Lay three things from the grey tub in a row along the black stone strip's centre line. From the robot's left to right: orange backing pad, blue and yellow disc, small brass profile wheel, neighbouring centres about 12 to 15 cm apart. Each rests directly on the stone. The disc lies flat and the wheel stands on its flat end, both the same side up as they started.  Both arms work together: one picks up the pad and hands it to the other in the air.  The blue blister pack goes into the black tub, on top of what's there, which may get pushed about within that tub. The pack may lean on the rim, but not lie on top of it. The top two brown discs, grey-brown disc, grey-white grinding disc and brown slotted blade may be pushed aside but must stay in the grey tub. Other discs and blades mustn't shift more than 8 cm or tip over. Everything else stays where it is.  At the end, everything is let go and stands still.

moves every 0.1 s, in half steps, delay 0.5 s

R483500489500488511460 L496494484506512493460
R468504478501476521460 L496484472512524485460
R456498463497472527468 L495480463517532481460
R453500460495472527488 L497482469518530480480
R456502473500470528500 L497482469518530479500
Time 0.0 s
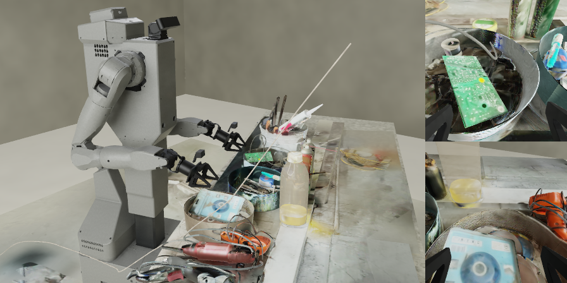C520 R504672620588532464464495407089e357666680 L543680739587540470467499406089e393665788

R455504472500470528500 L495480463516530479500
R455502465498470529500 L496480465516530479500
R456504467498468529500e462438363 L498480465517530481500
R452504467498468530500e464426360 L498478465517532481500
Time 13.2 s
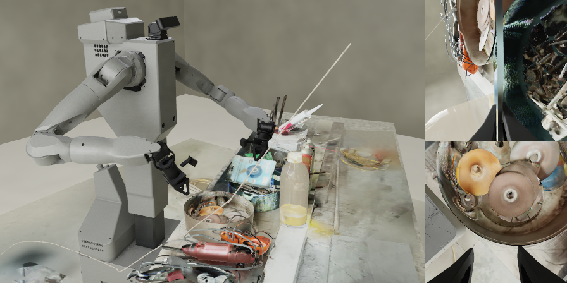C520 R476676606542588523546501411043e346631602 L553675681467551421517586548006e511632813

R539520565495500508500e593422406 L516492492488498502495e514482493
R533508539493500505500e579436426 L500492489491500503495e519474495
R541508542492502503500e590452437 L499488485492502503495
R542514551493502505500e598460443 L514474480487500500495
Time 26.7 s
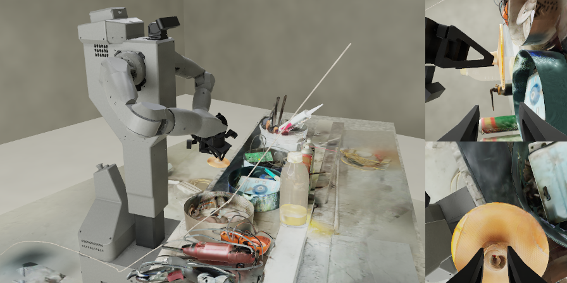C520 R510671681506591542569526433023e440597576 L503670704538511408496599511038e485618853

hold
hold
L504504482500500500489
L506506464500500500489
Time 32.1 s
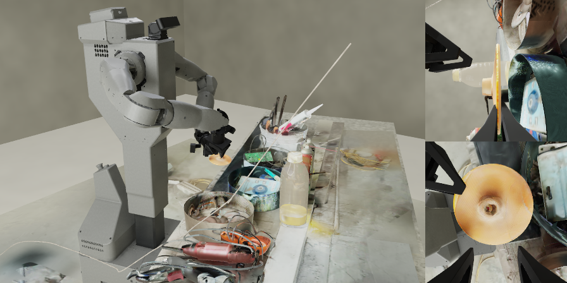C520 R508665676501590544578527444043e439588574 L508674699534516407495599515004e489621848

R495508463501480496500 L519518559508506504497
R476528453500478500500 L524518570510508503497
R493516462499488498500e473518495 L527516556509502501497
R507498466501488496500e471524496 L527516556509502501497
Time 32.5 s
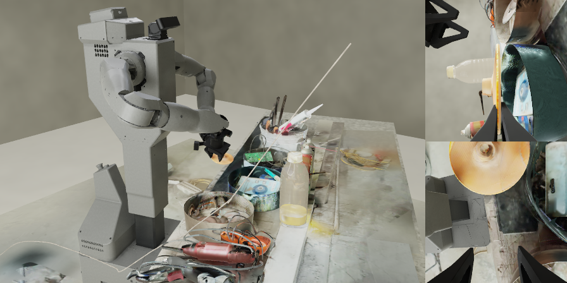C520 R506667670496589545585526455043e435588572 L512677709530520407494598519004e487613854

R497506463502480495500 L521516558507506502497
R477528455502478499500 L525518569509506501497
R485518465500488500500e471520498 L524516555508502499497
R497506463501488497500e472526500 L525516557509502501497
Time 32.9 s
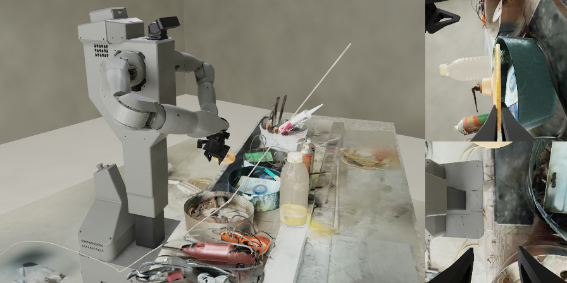C520 R505668663493589545591523467043e431589571 L515680720526525407493597524004e484605859

R494510462502480495500 L522516560507506502497
R478528453502476499500 L525520569510508503497
R486518467500488500500e477524500 L523516551509502501497
R496508459499484496500e475526501 L526532542506500500497
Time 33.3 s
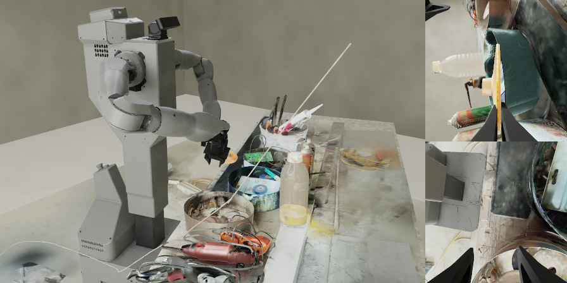C520 R504669657490589545596521480043e427591570 L519682731522530407493596529004e482599863

R488514449502474495500 L524548532504502501497
R476526458503478501500 L518544521
R482524451500482500500 L517550506
R490512450501476496500e481514501 L517560494
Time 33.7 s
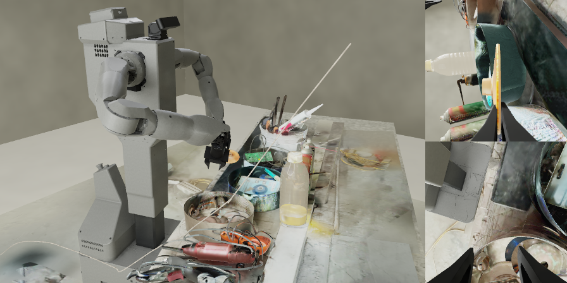C520 R503670650487588545598518493043e423593569 L522685741518534408493594533004e480594865

R492510454501478496500e481516501 L518566491e506558476
R488518449501476496500 L510548492e499546485
R473528438501466497500 L501534497
R479526431502464495500 L495538508
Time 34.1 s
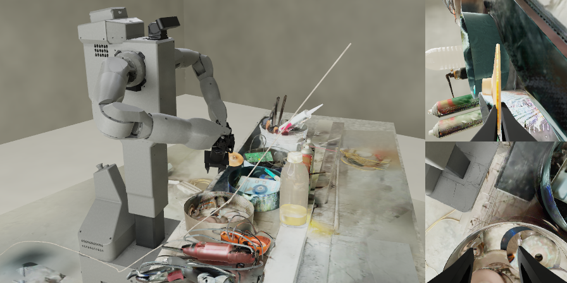C520 R502672642484588544599514508043e419596569 L527692747518537409493593536004e481596864

R484524433502466493500 L498530507
R480536450500468494500 L501516502
R474548465501468496500 L502506499
R471564489501474497500e493534509
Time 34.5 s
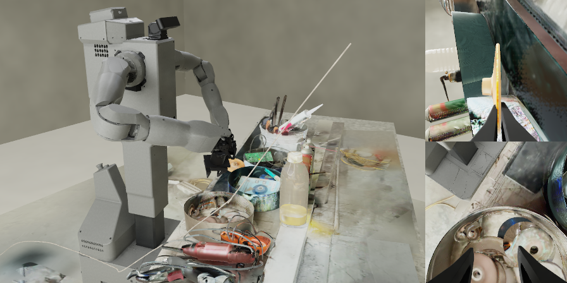C520 R501673634480589541596509528043e416597569 L529701744516536408494593535004e482603861

R470574507502480499500e494542513
R468576518502484499500 L501504502
R475554518501488502500
R481538513501492502500
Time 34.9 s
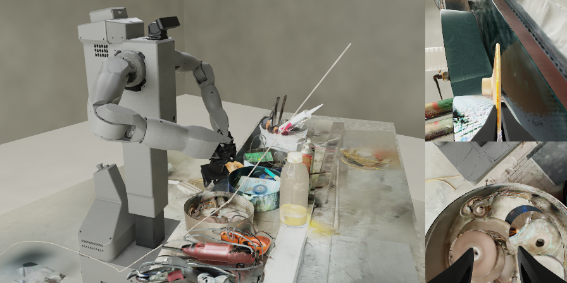C520 R498678623476590536586503551043e414597569 L529705747517537409493593536004e482605860

R493530509501492497500
R493532509501492497500
R486532507500494500500
R488530507501494502500e496522508
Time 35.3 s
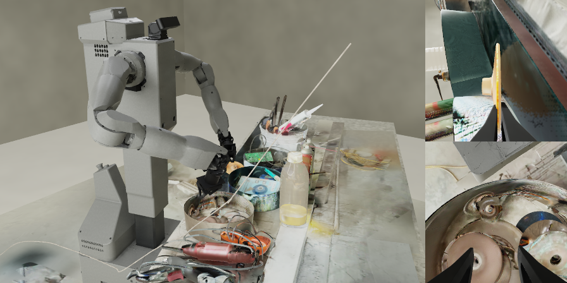C520 R492691623472590533579502562043e412602570 L529705746517537408493593536004e482606860

R491522505e496520508
R489522506500496500500
R487522505
R491520503500496500500
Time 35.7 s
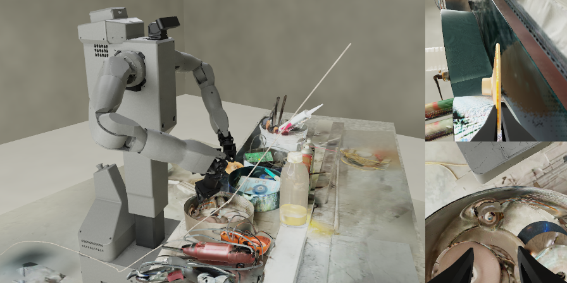C520 R491696625472590532575500566043e413605571 L529705746517537408493593536004e482606860

R491518505
R495512504
R496508499
R497506497
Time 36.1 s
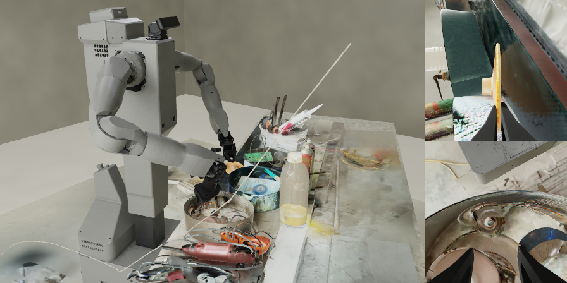C520 R490699626472590532574499568043e413608572 L529705746517537408493593536004e482606860

R497506497
R497506497
R497504499
R497504499
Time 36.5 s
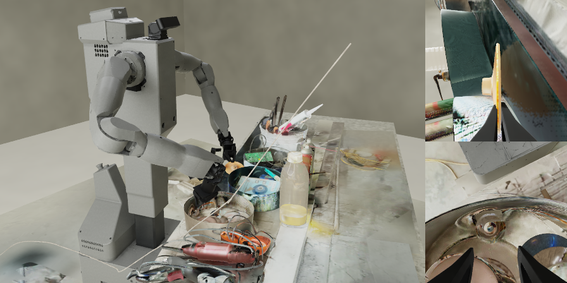C520 R489701627471590532572499569043e413608572 L529705746517537408493593536004e482606860

hold
hold
hold
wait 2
R495512504 L498504501504502501519
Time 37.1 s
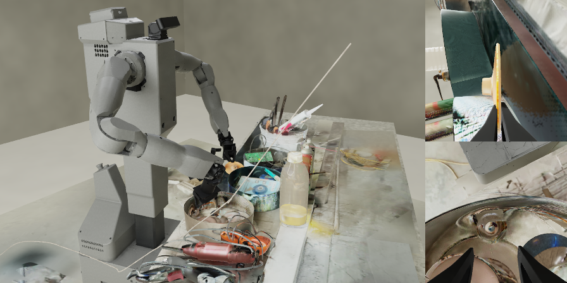C520 R489702626471590532573499569044e413609572 L529705746517537408493593536004e482606860

R488524507 L497506503510500503519
R483530511 L497508503513500502515
R481532511 L498502501511500500500
R489518506
R493514505 L501500504505500502500
R495516504 L499502504507500502500
R495516504 L499500503507498502500
R493514505 L499502503509498501500
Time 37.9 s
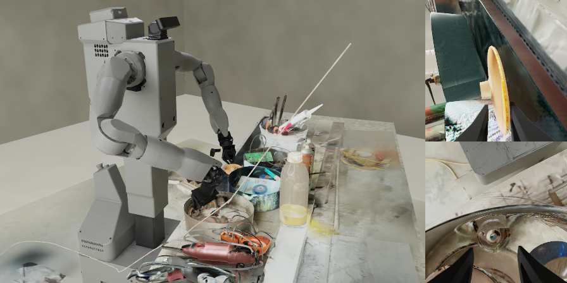C520 R487706628471590532572499569044e412610573 L528707746516543411492590542021e482605860

R495512504e496514506 L499504504511500502500
R497510503e496514506 L501500502507500502500
R495512504 L503496501
R493512505
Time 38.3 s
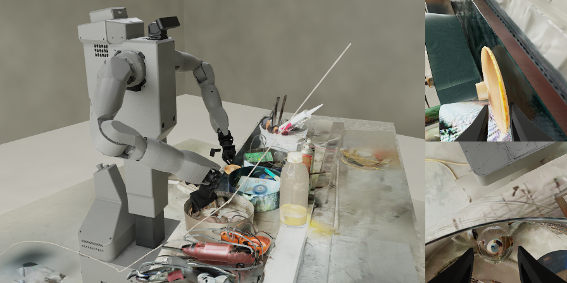C520 R485710629471590532572499569044e412611573 L528708746515547413492588546021e482605860

R497512503
R499506503
hold
hold
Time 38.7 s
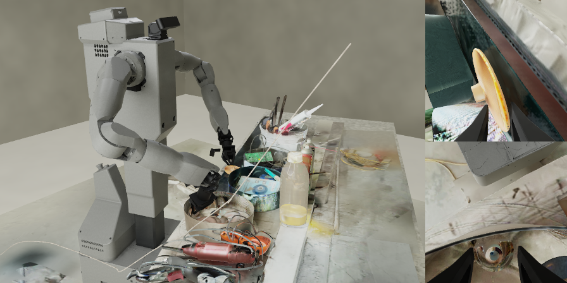C520 R485712630471590532572498569044e411613574 L528709747515553416491585552021e483604861

hold
hold
hold
R503500497500500500460 L496498506
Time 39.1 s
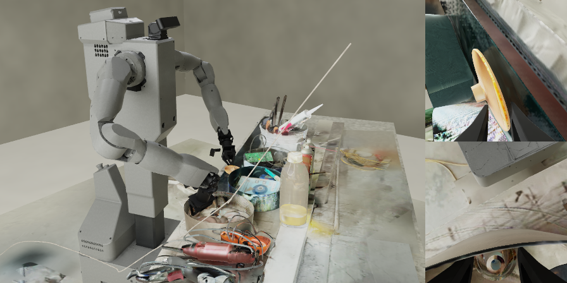C520 R484713630471590532572499569044e411614575 L528709747515553416491585552021e483604861

R503502497500498500460 L489498510
R503502497500498500470 L484500514
R502500499500500500483 L485502516
R501500497498500501483 L485504516
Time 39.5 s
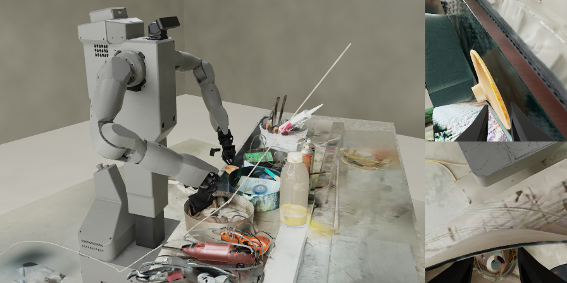C520 R484714630471590532572499569044e411614575 L528709747515552416490585552021e482604861

R501500497500500500483 L484504514
L487504511
L489502510
L487502511
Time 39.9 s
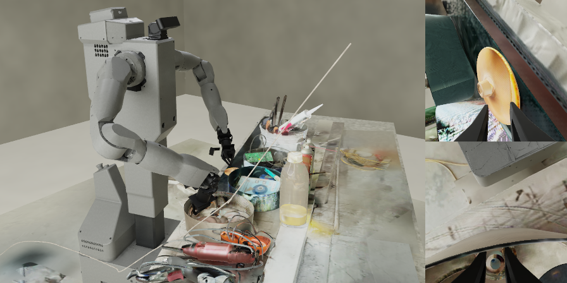C520 R484714630471590532572499569018e412614575 L527708748515552416490585551021e482602862

L487502511
L492504507
L495504504
hold
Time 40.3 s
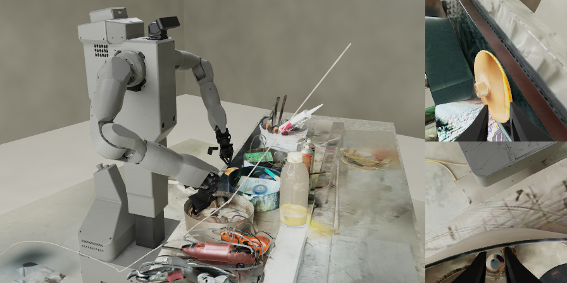C520 R484714630471590532572499569018e412614575 L525708751515552416490585551021e481601863

hold
hold
hold
hold
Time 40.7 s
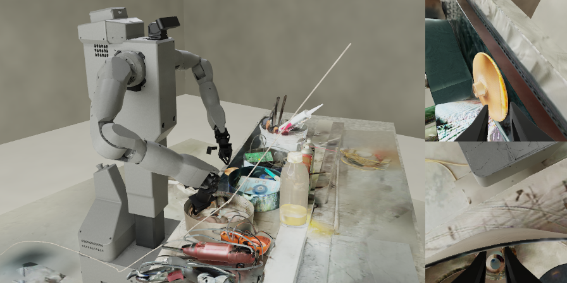C520 R484714630471590532572499570018e412614575 L523708752515552416490585551021e480600863

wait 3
R505488496 L498480518
R510474492 L493460534
R512468491 L496440542
R514464497 L501432538
R509468497 L501432525
R504436501 L501414521
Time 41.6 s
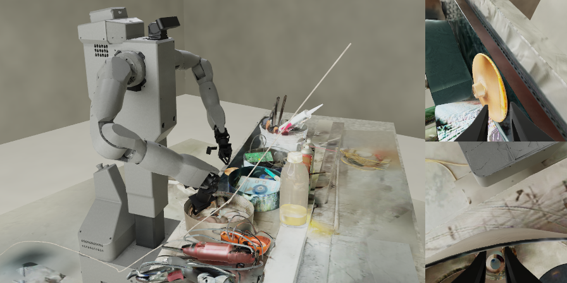C520 R484714630471590532572499570018e412614575 L523708752515552416490585551021e480599864

R503402503 L503400525
R510390509 L503430520
R517402511 L508474516
R507430514501502497490 L506502504
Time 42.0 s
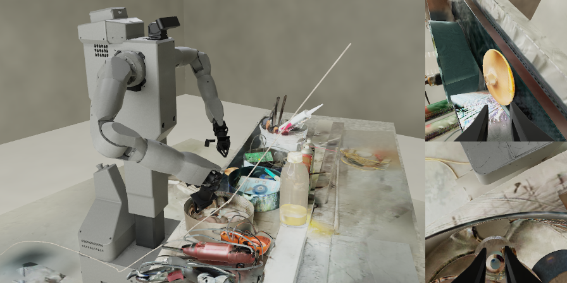C520 R486710628471590531572500569018e412612574 L520698759515552416490585552021e476589868

R510458533502516499490e491498499 L497502492
R515476546504532501490e494510502 L499500496
R516490562507538502490
R517496568507536502490
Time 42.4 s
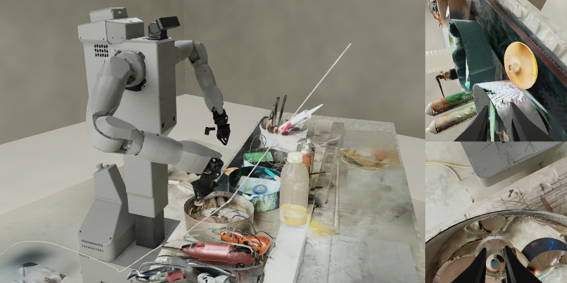C520 R487694627471590531572500569018e410607571 L521683763515552416491585551021e471576872

R520496572507534502490
R528492577508536499490
R526492576508536499490
R524494572506536500490
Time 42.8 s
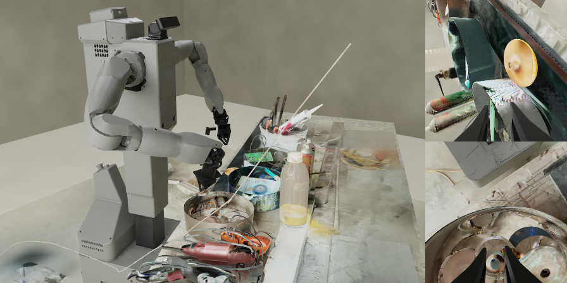C520 R491686632477591535582499557018e409606571 L521683763515552416491585551021e472576872

R521496573506536500490
R523494575506536500490
R521492575508534499490e506542521
R521492575509534501490e506546523
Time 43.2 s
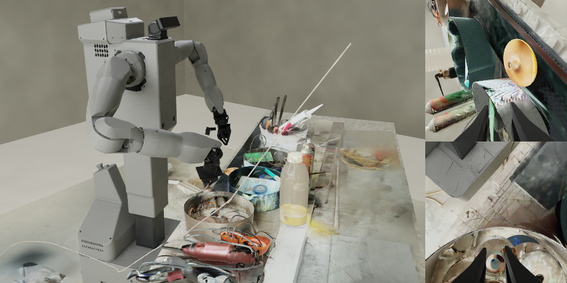C520 R496687643487590543595498532018e410609572 L521683763516552416491585551021e472576872

R518498579509536501490
R513502581508536504490
R515500575507534502490
R517500568508534499490
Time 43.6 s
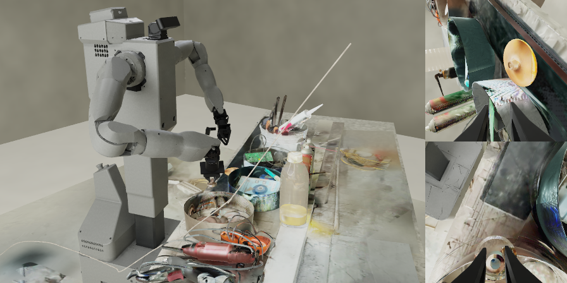C520 R502687655501589546600497505018e412614574 L521683763516552416491585551021e472576872

R509516554508536499490
R499532543507536502490
R487552528508536505490
R485558523510536505490
